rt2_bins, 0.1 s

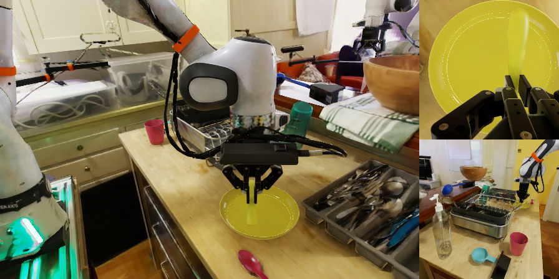R 476 -279 50, -1 -2 -100, -80 59 0, 14. Camera 188 -645 427, 41 80 -43, 87 -48 -6

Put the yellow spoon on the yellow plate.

0 129 127 125 128 128 128 255
